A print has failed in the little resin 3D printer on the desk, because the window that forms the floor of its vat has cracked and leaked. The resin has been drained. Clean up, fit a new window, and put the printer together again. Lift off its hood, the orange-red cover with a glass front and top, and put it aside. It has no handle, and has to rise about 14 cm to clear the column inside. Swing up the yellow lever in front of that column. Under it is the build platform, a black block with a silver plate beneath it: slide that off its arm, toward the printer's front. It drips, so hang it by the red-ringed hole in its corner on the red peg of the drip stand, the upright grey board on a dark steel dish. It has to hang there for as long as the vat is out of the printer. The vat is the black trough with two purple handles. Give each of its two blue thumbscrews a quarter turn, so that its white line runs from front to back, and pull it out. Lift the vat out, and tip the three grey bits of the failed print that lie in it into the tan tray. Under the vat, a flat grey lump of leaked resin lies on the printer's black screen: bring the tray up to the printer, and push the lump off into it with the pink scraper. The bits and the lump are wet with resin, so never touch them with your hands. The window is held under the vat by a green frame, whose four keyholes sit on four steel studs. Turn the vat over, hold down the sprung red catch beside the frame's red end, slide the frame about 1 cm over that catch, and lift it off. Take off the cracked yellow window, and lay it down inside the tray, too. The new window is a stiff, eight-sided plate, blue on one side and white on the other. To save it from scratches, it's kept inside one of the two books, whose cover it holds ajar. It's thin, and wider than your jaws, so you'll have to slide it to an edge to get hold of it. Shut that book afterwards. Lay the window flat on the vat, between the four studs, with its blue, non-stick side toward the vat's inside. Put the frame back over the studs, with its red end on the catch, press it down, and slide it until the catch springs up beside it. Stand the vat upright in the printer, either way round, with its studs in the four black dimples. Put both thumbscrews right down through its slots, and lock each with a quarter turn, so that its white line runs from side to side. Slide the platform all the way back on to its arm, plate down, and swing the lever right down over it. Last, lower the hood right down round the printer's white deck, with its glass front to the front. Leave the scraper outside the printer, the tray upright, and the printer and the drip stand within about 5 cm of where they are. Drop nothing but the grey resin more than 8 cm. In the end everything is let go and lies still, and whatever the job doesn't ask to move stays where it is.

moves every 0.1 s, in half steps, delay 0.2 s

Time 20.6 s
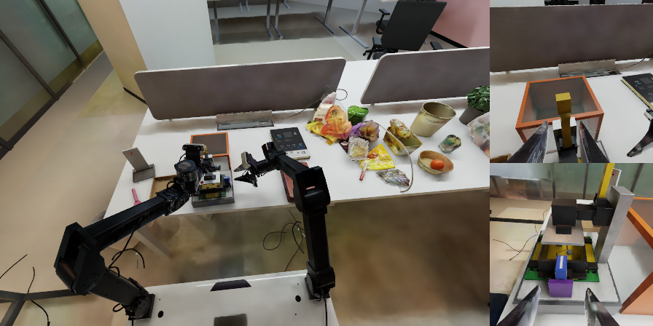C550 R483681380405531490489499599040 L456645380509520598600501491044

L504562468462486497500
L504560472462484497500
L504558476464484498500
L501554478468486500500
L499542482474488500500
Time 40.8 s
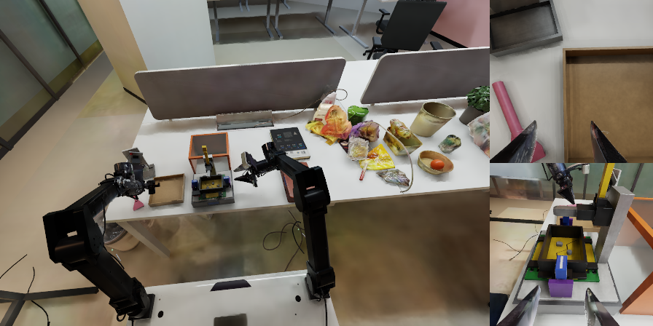C550 R483681380405531490489499599040 L382695373494586551599500512051

L496498500
L496500500
L496498500
hold
hold
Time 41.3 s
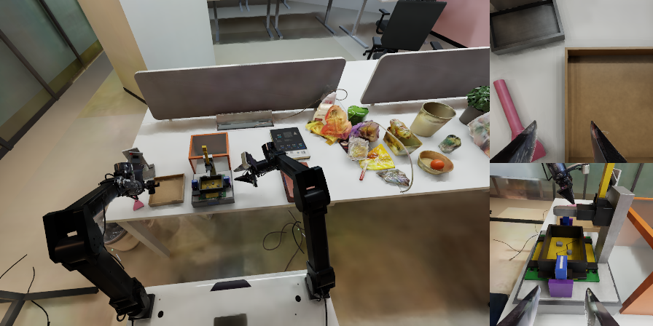C550 R483681379405531490489499599040 L382695373493586550599501513051

hold
L499516508500500500478
L499530514500500500478
L499528512500500500488
L499524510
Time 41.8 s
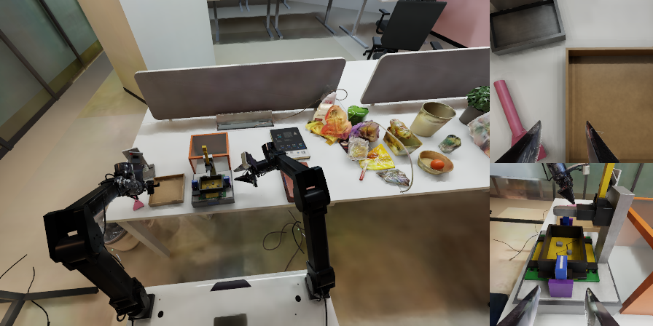C550 R483681379405531490489499599040 L381697374493586550599501513031

L497524512
L497526510
L500518506
L500514504
L500516504
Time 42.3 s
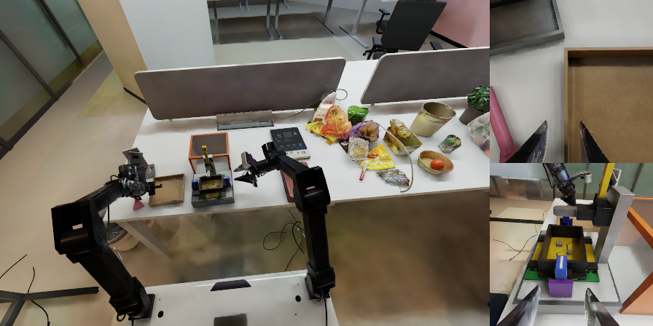C550 R483681379405531490489499599040 L381702376492586550599501513031

L500520506
L500520506
L500520506
L500512504
L502506502
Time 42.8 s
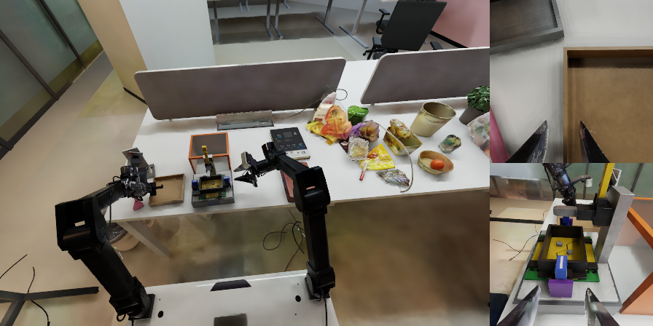C550 R483681379405531490489499599040 L381705378492586550599501513031

L502504500
L500504500
L500504500
L500504500
L500504500
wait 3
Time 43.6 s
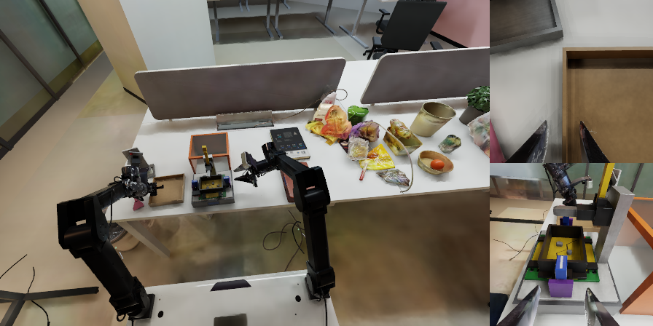C550 R483681379405531490489499599040 L381706378492586550599501513031

hold
L500500500500500500469
L500500500500500500469
L500500500500500500484
hold
hold
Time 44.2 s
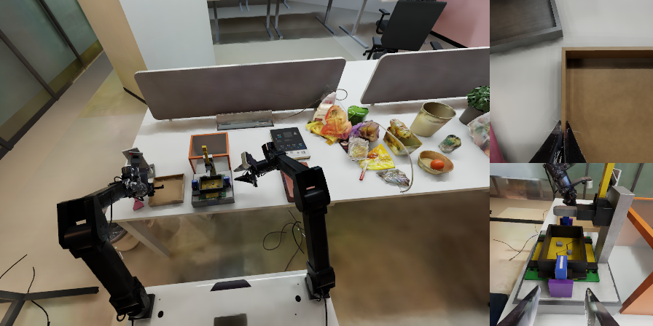C550 R483681379405531490489499599040 L381706378493586550599501513004

hold
L502494498
L504488496
L519490483
L534492474500502500497
L529494482
L525494488502504500497
L525494490
L525494490
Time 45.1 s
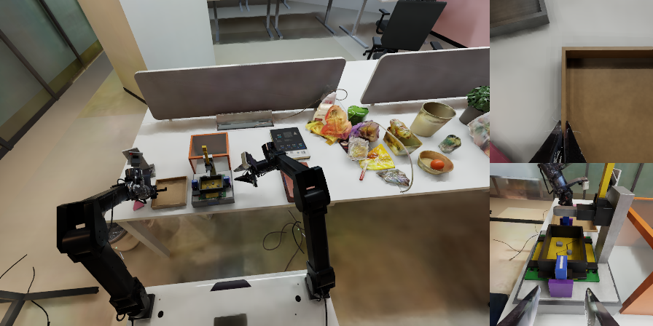C550 R483681379405531490489499599040 L386706374493586550599501512004

L523496491
L516496493502502500497
L510494497
L510496499
L514500501
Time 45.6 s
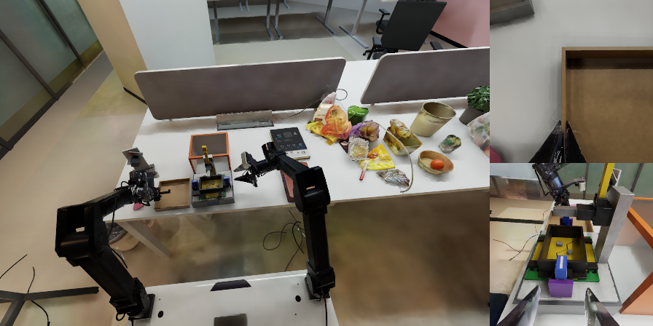C550 R483681379405531490489499599040 L390706372494586550599501511004

L516500501
L516502501
L510502499
L506502498
L504502496
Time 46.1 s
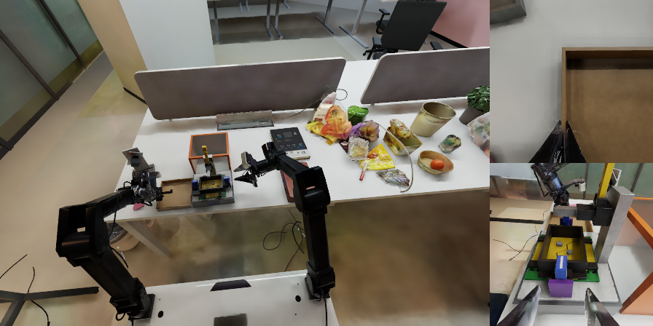C550 R483681379405531490489499599040 L393706372494586551599501511004

L502502496
hold
L502502498
L502502498
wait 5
L500502496498502500527
L500500498498502500527
L500500500500500500519
L498496506
L498494506
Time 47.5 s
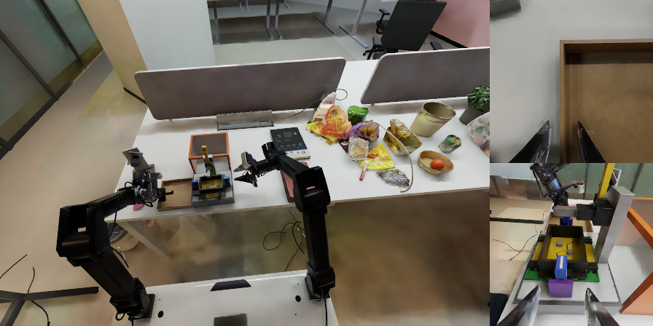C550 R483681379405531490489499599040 L394707371494587549599501510029

L498496506
L500496504
L500462502502502498500
L500426500
L512424501508516495500
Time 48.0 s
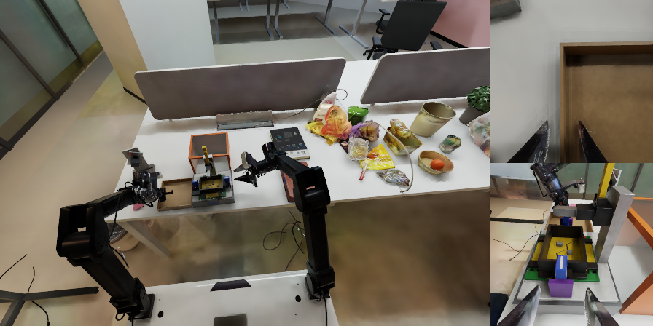C550 R483681379405531490489499599040 L394705371494586550599501510029

L526446500513530491500
L534476496511540487500
L536484496513542487500
L536486498515542487500
L538482503519542487500
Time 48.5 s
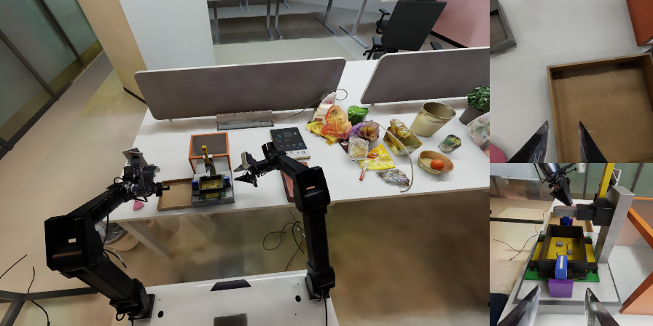C550 R483681379405531490489499599040 L398693372511581557599493490029

L538480505519542487500
L538480503519542487500
L538482503519542487500
L538484503519542487500
L538482503519542487500
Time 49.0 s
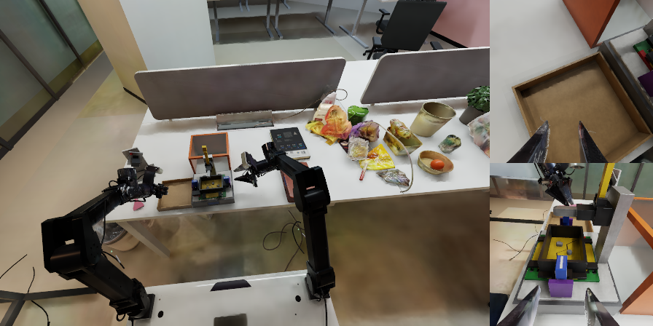C550 R483681379405531490489499599040 L406690372537571559590487459029

L538480503519542487500
L538482501517542485500
L538484497517542485500
L538482495517542485500
L538480495517542485500
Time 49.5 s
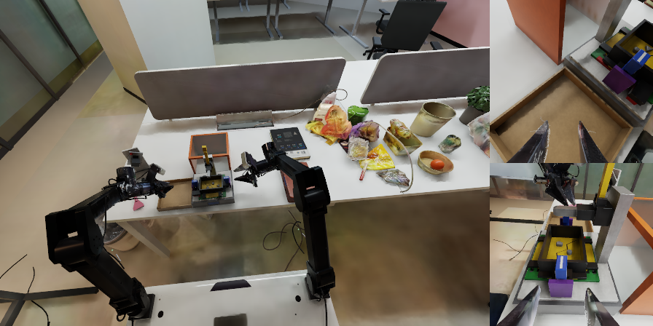C550 R483681379405531490489499599040 L413687374561559553572487432029

L541482493517542485500
L541482491515542483500
L541482491515544483500
L541480489517544483500
L529484488511528487500
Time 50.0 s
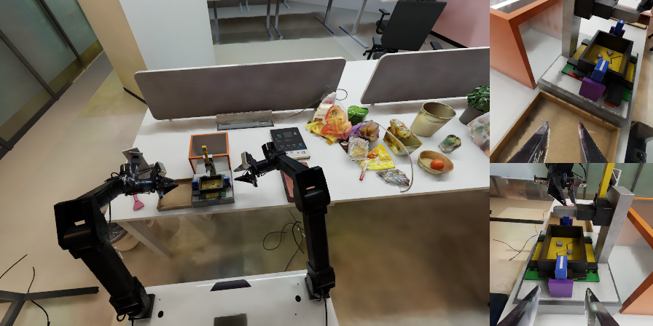C550 R483681379405531490489499599040 L420684374580547538547491412029

L525484488509524487500
L524482494509524487500
L525484492509526487500
L519486489505518488500
L517486489505516488500
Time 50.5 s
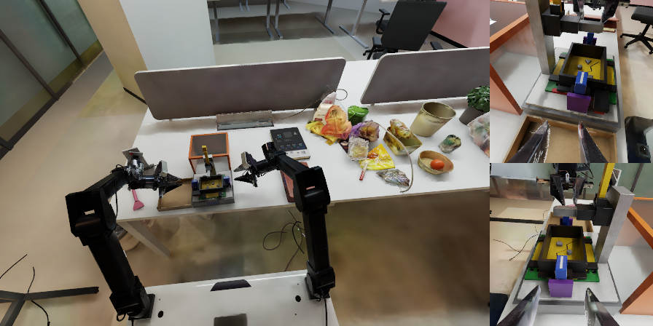C550 R483681379405531490489499599040 L425683374589539524527498404029

L518484493505516488500
L523484491505518486500
L523482489505520486500
L517484491503512488500
L509486491501506490500
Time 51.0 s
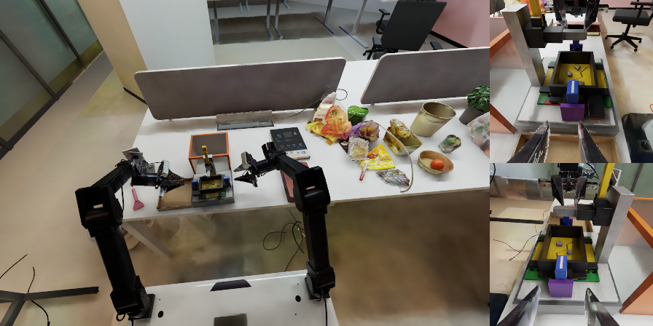C550 R483681379405531490489499599040 L428682374593534513513502401029

L504486496499500492500
L504488496499500492500
L504490496496500494500
L504490496496498494500
L504492498
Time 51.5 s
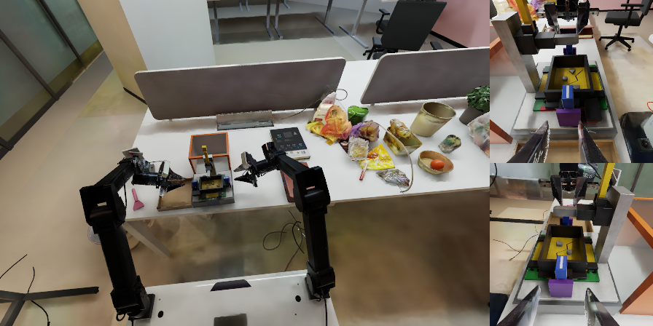C550 R483681379405531490489499599040 L429681373594533511511503401029

L502494500
L500492500
L500494500
L500496500
hold
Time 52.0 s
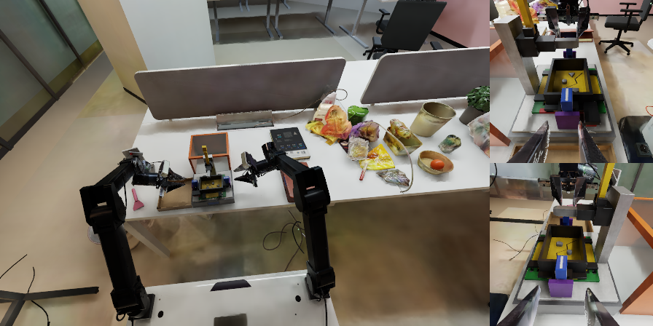C550 R483681379405531490489499599040 L429680373594531511511502401029

hold
hold
L518504501500500500511
L534510502500500498511
L530510504500502498506
L524510506
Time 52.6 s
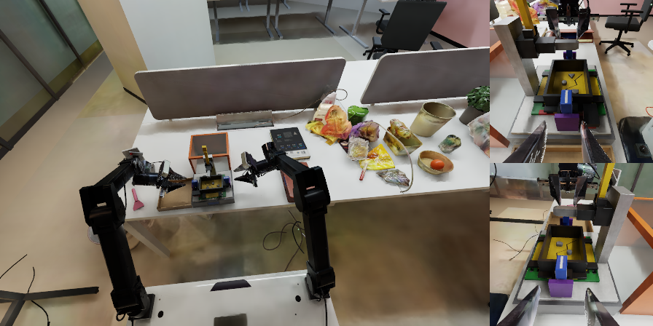C550 R483681379405531490489499599040 L432681373595531511511501401039

L520510505
L522510505
L518504505
L512504505
L512508503
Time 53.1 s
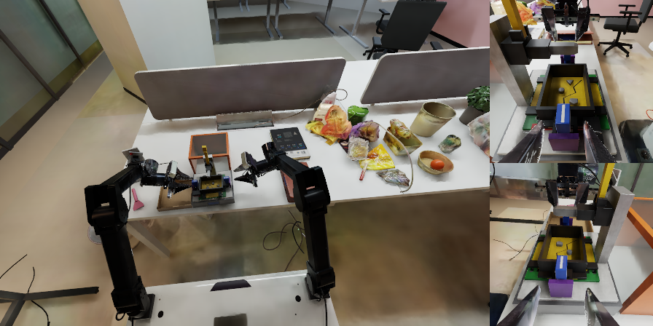C550 R483681379405531490489499599040 L438682373595530510511501401039

L514508505
L516506505
L516506503
L510504503
L504504504
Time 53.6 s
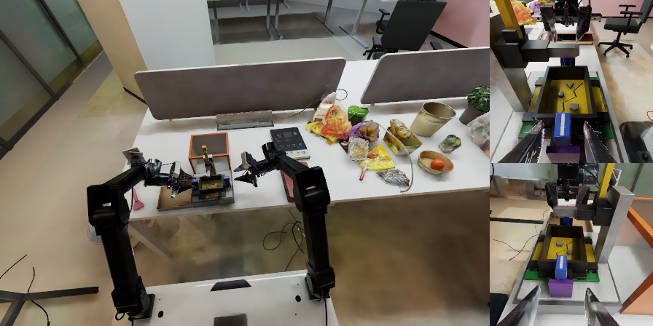C550 R483681379405531490489499599040 L441683374595530510511500401039

L500502502
hold
hold
L500504502
hold
hold
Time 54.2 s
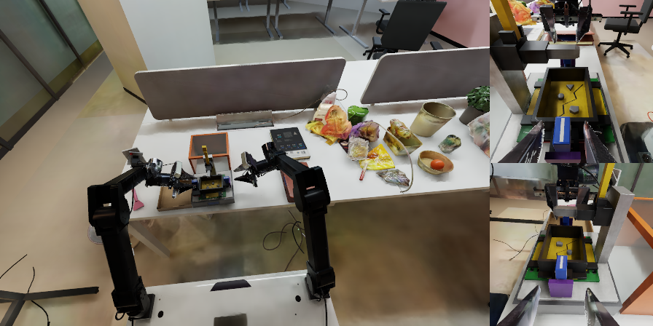C550 R483681379405531490489499599040 L441684374595530511511501401039

hold
hold
L500502500500500502461
L500502500500500502461
L500502500500500502475
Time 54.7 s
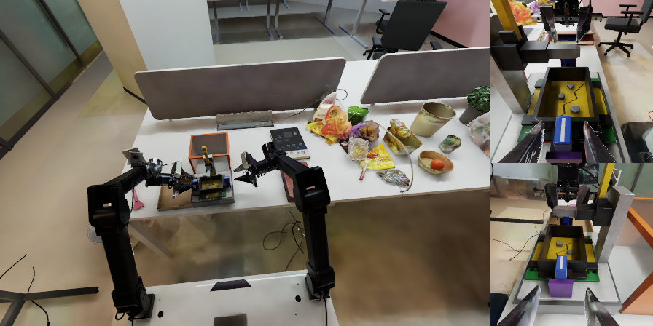C550 R483681379405531490489499599040 L441684374595530511511501401025

L500502500500500502487
L498502500500500502487
L498502500500500502487
L500502502500484500490
L498502504500466500490
L497502514500456502490
L497502518498454500490
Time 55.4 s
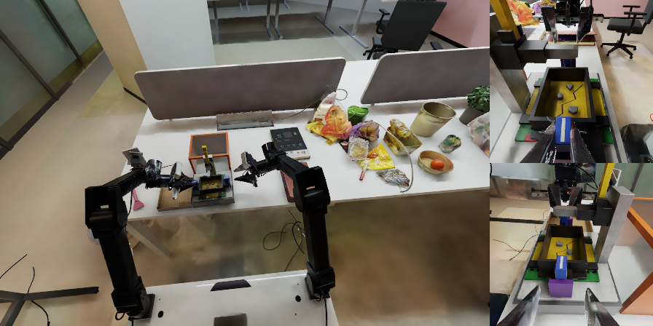C550 R483681379405531490489499599040 L442684373594530519519502402014

L497502518498452500490
L497500518500452500490
L495500518500452500490
L495502516500452498490
L493500516500452498490
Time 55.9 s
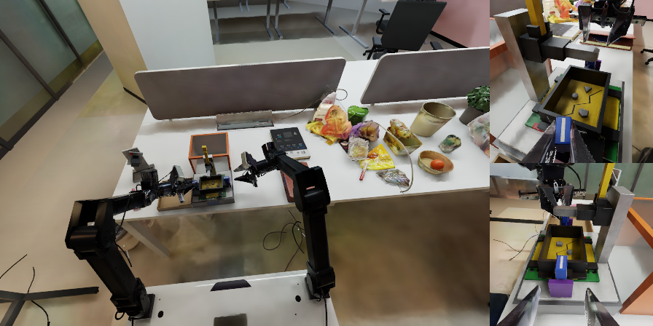C550 R483681379405531490489499599040 L442684374581531550552501414014

L493500516500452498490
L493502512500452500490
L493502510500452498490
L493502510500456498490
L493502508500462498490
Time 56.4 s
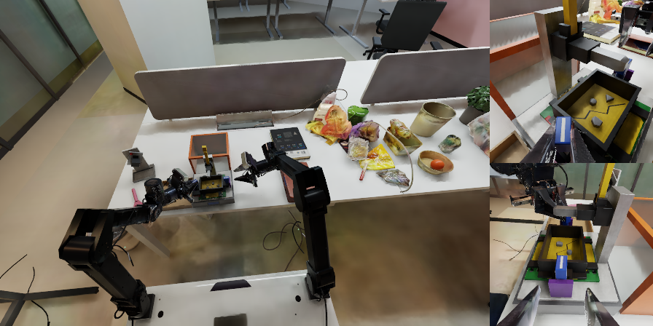C550 R483681379405531490489499599040 L441684375558531575579502439014

L496502504500472498490
L496502504500480498490
L496502504500474498490
L496502502500464498490
L494502502500456498490
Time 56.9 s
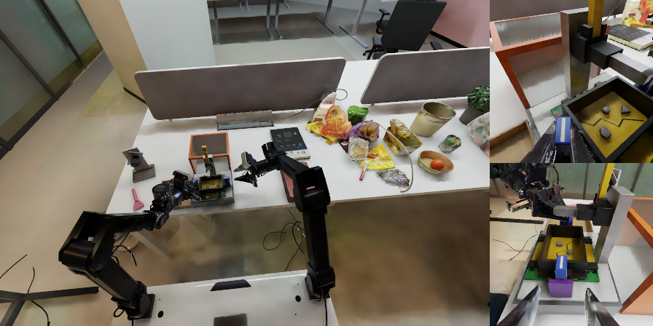C550 R483681379405531490489499599040 L440684376539530587591501459014

L494502502498454498490
L494502502498456498490
L494504502500456498490
L492502503500454496490
L492502503500454496490
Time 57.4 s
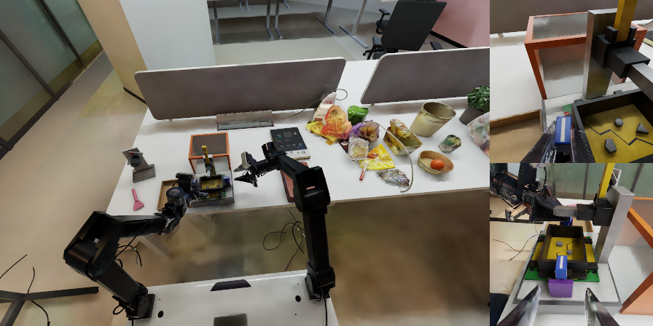C550 R483681379405531490489499599040 L440684376507531595600502492014

L494502502500470498490
L496502502500488498490
L498502502
hold
hold
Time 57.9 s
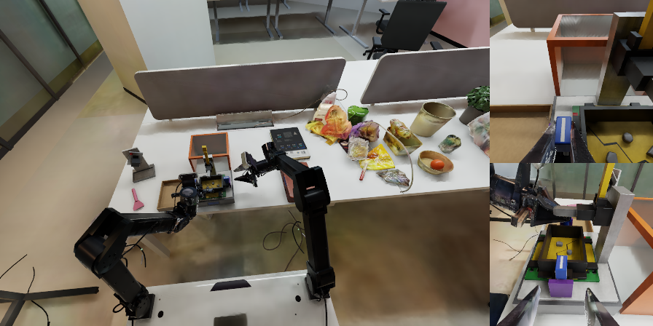C550 R483681379405531490489499599040 L439684376489531595599501511014

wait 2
L498502502502500500490
L496502502504500500490
L498498502
L498494500
L498490498
L498484498
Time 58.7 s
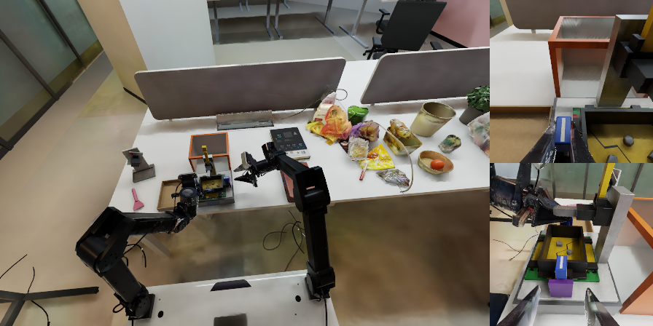C550 R483681379405531490489499599040 L439684376489529595599500512014

L498484500
L500480502
L500476500500500500490
L500476500
L500478500
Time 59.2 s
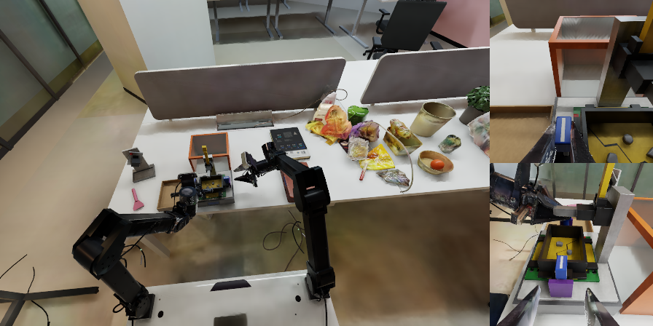C550 R483681379405531490489499599040 L439682376489531594599501511014

L498478500
L498478502
L498476502
L498476502
L498476502
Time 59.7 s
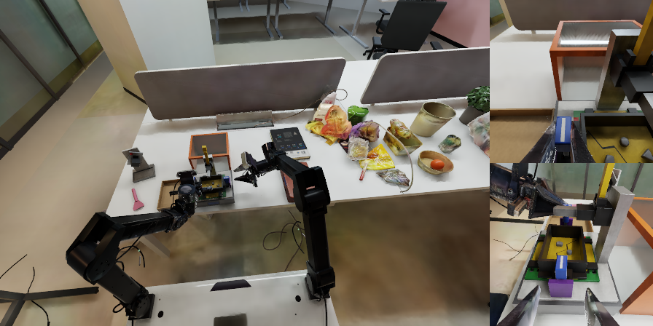C550 R483681379405531490489499599040 L439679376489532594599501511014

L500476502
L500476502
L498476502
L498482500
L498488500
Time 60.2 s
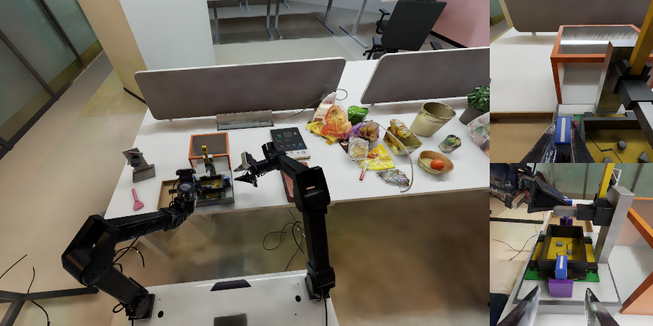C550 R483681379405531490489499599040 L439676376489532594599501511014

L498488502
L498488502
L498488502
L498490502
L498492500
L498494500
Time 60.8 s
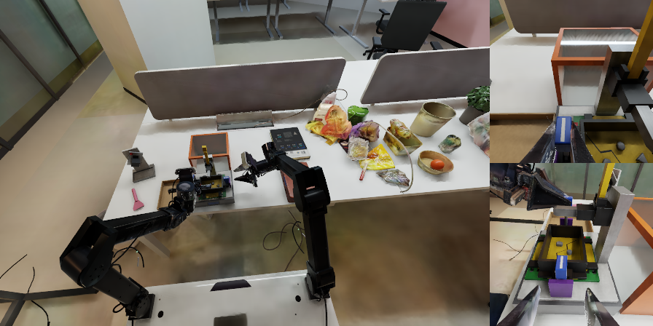C550 R483681379405531490489499599040 L439675376489531594599501511014

L500498500
L500500500
hold
hold
hold
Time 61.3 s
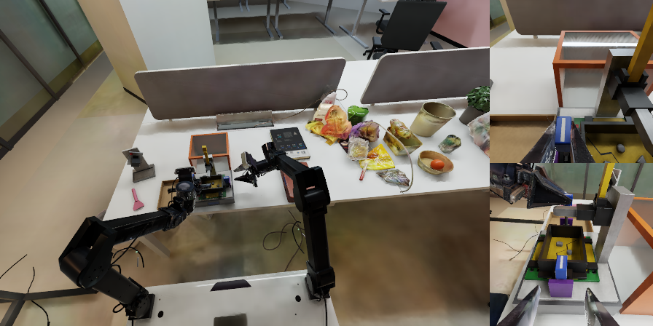C550 R483681379405531490489499599040 L439674376489530595599501512014

L498472500498500500490
L496444500496502502490
L486448497484508505490
L474476492469512508490
L465500486457516511490
L465504482453518511490
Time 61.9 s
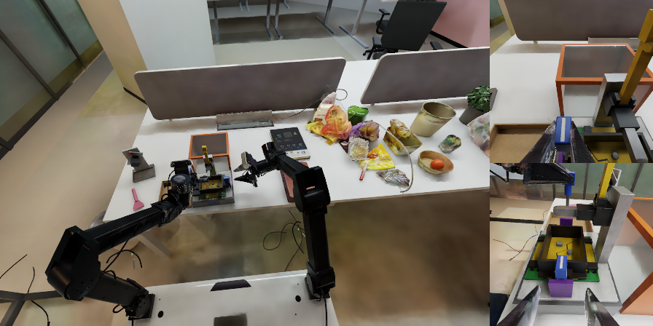C550 R483681379405531490489499599040 L436664376491536593600502509014

L459508479453520511490
L451516477453520511490
L439526476455518511490
L435532476455518509490
L457532481467514508490
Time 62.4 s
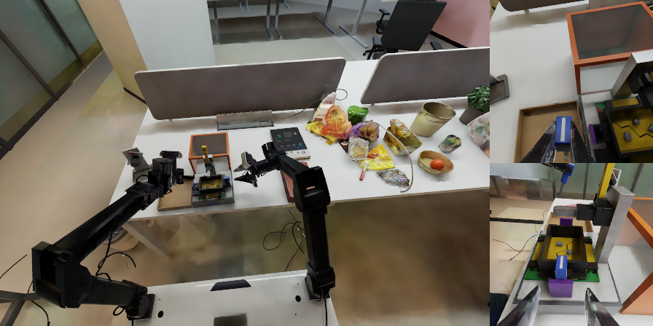C550 R483681379405531490489499599040 L424663374497563577599510495014

L459536481472514506490
L451538483472516504490
L433540482470514506490
L463528486480510505490
L467528486480512503490
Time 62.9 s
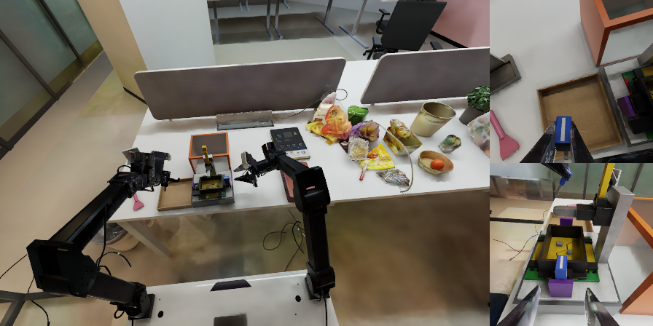C550 R483681379405531490489499599040 L409670371498579561598514485014

L455532485476514502490
L433540482470512504490
L459530483478510503490
L463530484478512501490
L453532483476512500490
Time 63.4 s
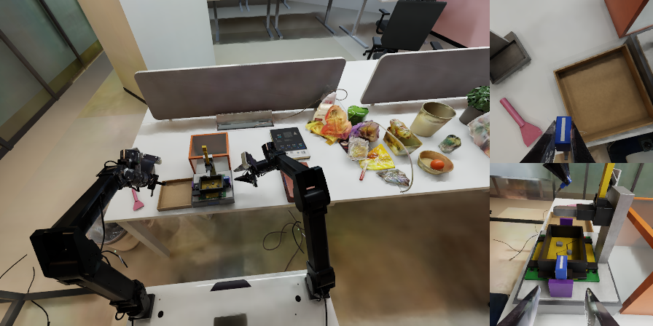C550 R483681379405531490489499599040 L396676369498588548596515477014

L435540480470512504490
L461530481478510503490
L463528482478512501490
L451530481474512500490
L435538478470512502490
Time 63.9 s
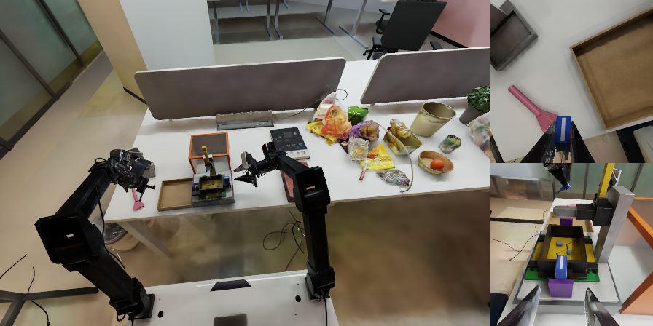C550 R483681379405531490489499599040 L385682367498594534594514468014

L461528477476508500490
L463526478478510501490
L451530479474510502490
L433538476470510504490
L458528475476508500490
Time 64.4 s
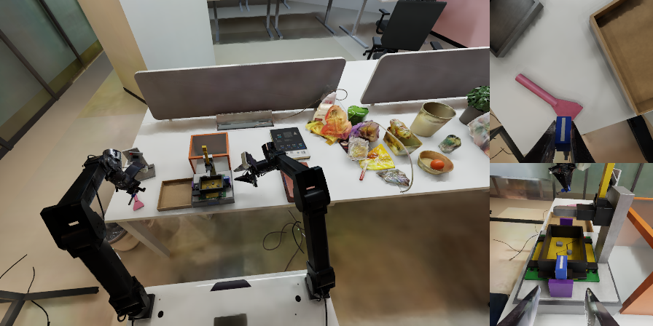C550 R483681379405531490489499599040 L371688366496598518591511461014

L462526475476510498490
L453528479474510500490
L442536474470510502490
L460526473476508500490
L474524476480508499490
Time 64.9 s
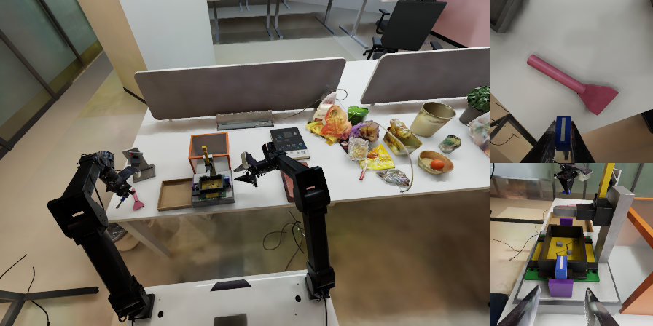C550 R483681379405531490489499599040 L357695364492600501588507454014

L477526480482506499490
L479528483482506497490
L481524481484504497490
L489516481488504497490
L499516484490502497490
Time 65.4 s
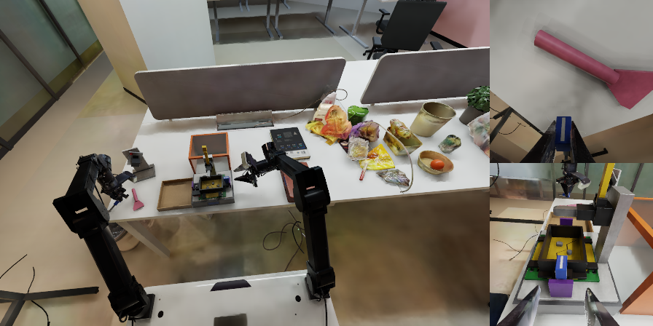C550 R483681379405531490489499599040 L349701362490599492586504449014

L505516486492500495490
L507518488494500496490
L507520488494500496490
L507520488494500496490
L507520488494500496490
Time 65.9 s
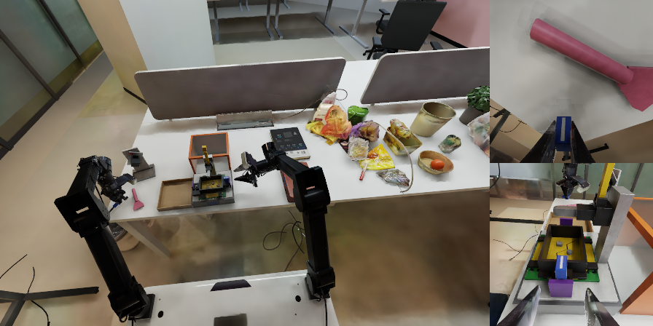C550 R483681379405531490489499599040 L348704362490599490586504449014

L507514488494500496490
L507508488494500496490
L507504488494500496490
L507504488494500496490
L509504489494500496490
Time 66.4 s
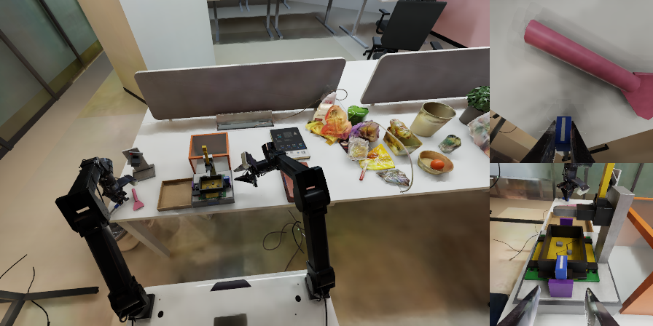C550 R483681379405531490489499599040 L348706362490599490586503449014

L507504488496500496490
L507502490
L504502494
L502498496
hold
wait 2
